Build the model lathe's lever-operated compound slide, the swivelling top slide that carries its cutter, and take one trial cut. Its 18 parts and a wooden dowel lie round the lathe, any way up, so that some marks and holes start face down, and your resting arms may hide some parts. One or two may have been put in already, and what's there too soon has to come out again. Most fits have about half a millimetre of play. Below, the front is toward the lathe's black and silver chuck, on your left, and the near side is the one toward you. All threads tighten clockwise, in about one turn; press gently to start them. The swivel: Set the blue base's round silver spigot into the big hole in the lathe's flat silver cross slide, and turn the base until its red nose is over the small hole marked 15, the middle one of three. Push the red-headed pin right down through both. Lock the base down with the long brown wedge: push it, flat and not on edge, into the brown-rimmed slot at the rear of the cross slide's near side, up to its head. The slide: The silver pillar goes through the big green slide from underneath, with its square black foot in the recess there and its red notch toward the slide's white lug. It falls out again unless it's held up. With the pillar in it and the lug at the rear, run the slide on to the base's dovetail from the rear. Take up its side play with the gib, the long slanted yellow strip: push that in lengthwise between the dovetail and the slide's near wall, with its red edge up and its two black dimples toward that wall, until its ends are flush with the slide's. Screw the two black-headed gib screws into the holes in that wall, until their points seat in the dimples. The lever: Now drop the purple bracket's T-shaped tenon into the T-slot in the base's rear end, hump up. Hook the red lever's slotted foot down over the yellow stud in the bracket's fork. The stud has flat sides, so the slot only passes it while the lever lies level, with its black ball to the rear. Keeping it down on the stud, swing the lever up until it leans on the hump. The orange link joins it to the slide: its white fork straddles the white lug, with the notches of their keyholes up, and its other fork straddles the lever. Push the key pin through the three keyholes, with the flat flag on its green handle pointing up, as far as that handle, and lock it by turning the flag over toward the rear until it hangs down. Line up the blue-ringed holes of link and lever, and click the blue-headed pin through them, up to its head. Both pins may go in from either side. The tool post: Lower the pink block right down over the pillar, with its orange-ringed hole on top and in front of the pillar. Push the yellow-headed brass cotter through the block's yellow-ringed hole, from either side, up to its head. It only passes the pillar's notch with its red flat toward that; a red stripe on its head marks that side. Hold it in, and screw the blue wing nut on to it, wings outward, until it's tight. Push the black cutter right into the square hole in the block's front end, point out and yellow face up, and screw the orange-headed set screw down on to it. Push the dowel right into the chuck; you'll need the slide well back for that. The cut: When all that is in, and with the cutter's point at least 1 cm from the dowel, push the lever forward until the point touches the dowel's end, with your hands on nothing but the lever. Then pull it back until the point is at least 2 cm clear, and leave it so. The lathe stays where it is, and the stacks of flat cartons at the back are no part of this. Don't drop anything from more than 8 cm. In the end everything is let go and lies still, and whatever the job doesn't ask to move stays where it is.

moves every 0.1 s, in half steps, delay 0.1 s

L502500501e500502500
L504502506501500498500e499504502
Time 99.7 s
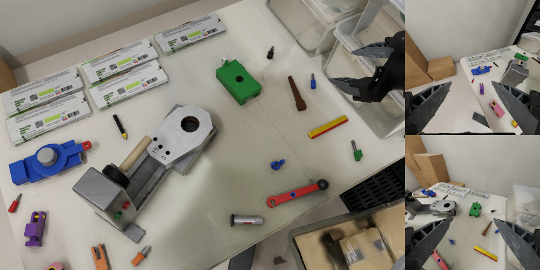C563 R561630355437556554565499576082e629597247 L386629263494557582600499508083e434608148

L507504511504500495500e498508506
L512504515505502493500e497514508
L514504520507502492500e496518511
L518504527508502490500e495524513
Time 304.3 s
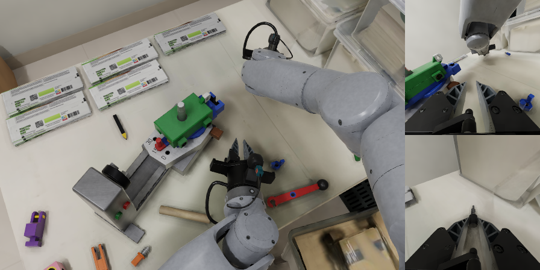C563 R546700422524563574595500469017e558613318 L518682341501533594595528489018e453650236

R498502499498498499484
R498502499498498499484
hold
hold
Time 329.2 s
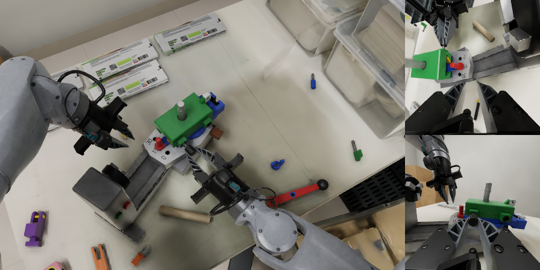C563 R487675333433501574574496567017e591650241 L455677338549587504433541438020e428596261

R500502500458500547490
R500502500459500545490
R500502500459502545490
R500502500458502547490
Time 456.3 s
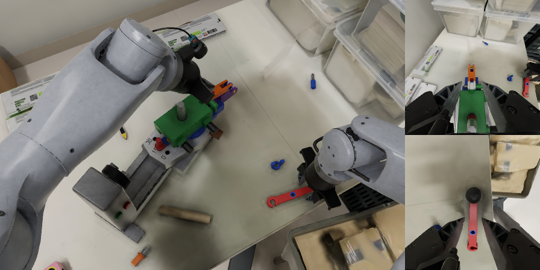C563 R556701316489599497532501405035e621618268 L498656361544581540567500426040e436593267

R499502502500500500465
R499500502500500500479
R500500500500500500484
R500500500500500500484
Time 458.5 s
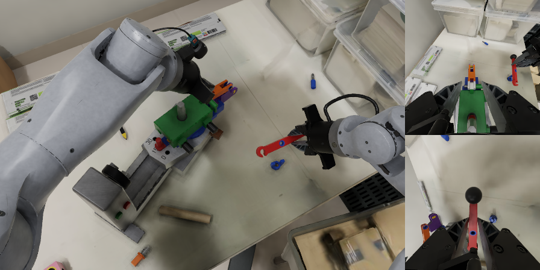C563 R547683345457581540536556425017e619625255 L498656361544581540567500426040e436593267

R482486564529492521490
R483486568529494521490
R481484567529492519490e473536512
R479484567531492519490e469538515
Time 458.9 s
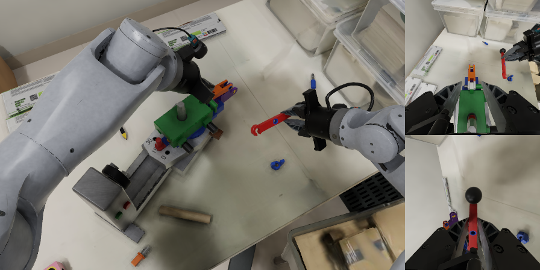C563 R543680359443563553531576442017e616630256 L498656361544581540567500426040e436593267

R478482569531494521490
R481486567529492521490
R480484569531492521490
R480482569531492521490
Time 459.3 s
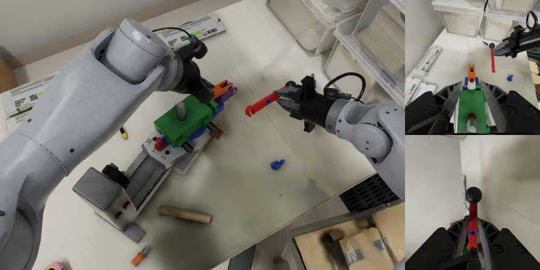C563 R539676372432541561522590463017e610636260 L498656361544581540567500426040e436593267

R478482569529492521490
R487488544517498512490
R487488538515498512490
R484488539519494513490
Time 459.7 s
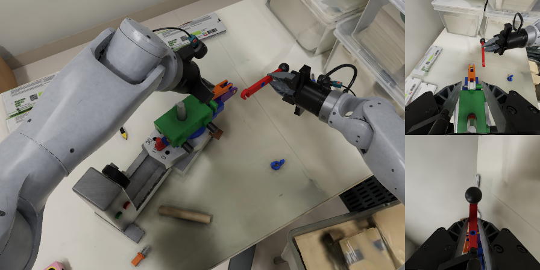C563 R535674382425522563512597480017e602641268 L498656361544581540567500426040e436593267

R486490542517496512490
R489490530512498508490
R488494523509498505490
R485496518509498505490
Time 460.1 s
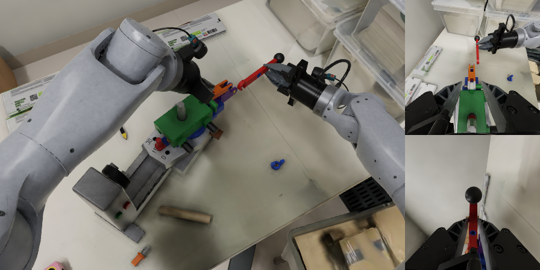C563 R533673389422510562506599491017e597643275 L498656361544581540567500426040e436593267

R484494516506498506490
R487496512505498504490
R490496511505498504490
R490496509505498504490
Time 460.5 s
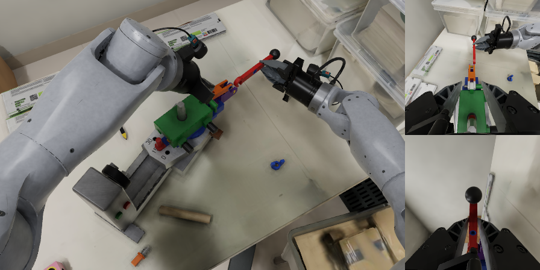C563 R531673391421505561503600496017e593643279 L498656361544581540567500426040e436593267

R490498509505500504490
R490496509505500504490
R490498509
R495496507
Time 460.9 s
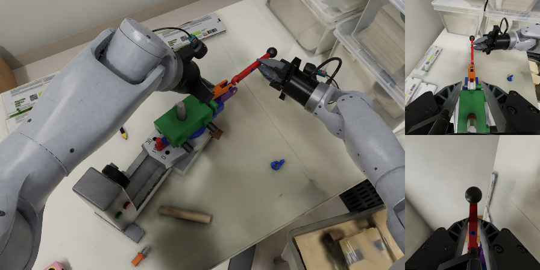C563 R529673393421502561501600499017e591644281 L498656361544581540567500426040e436593267

R497496503
hold
hold
R497500497503500503490
R493504491507500505490
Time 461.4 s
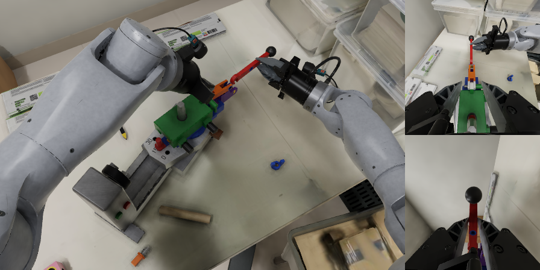C563 R529672393421501561500600500017e590644281 L498656361544581540567500426040e436593267

R493508491
R493508495
R497506497
R497506497
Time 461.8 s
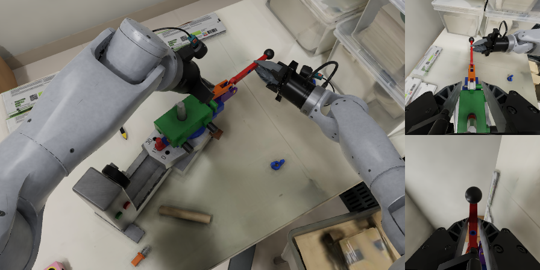C563 R527674392421498561499600502017e589645281 L498656361544581540567500426040e436593267

R498506499
R500508500
R500506500
R500506500
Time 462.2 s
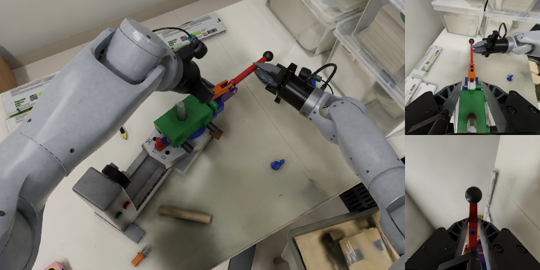C563 R527675391421498561499600502017e588645281 L498656361544581540567500426040e436593267

R499506502
R499506502
R499504502
hold
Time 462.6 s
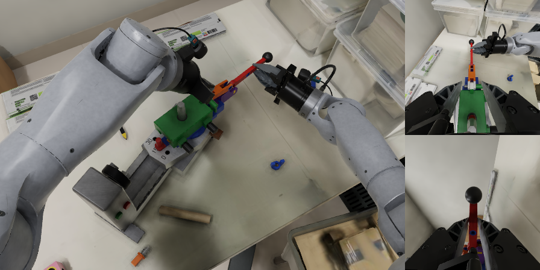C563 R527676391421498561498600502017e588645282 L498656361544581540567500426040e436593267

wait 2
R502502501
R502504501
R502506501
R502506501
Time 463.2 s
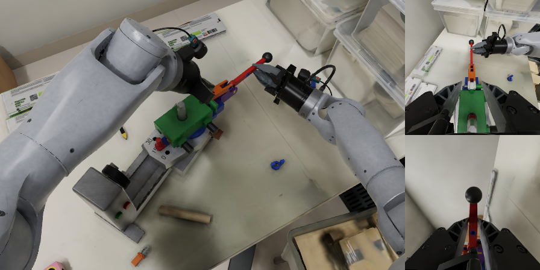C563 R527677391421498561499600502017e587645282 L498656361544581540567500426040e436593267

hold
R500500500
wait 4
R501502503
R501506503
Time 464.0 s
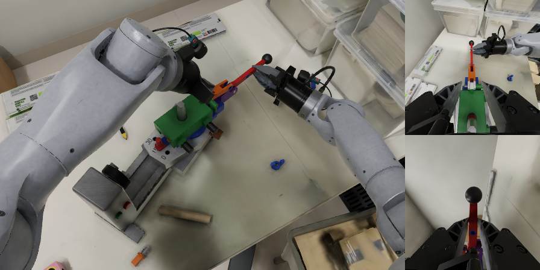C563 R527678391421498561499600502017e587645282 L498656361544581540567500426040e436593267

R502508501
R500508500
R500506500
R501506503
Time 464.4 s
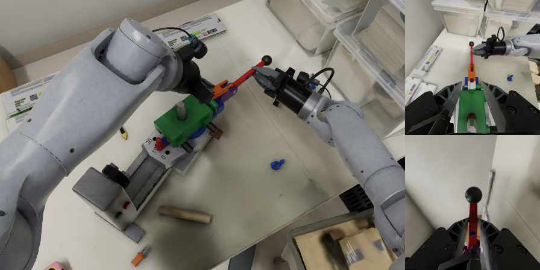C563 R527679391421498561499600502017e586645283 L498656361544581540567500426040e436593267

R502504501
R502504501
hold
hold
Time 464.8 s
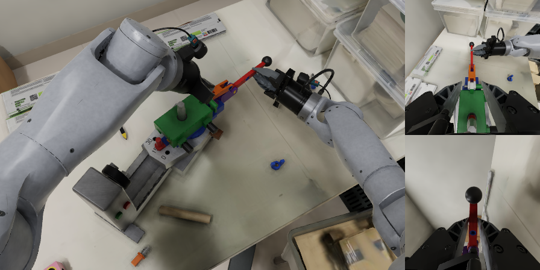C563 R527680391421498561499600502017e586645283 L498656361544581540567500426040e436593267

hold
hold
R500496500504500495490
R502492501508498490490
R500488500512498485490
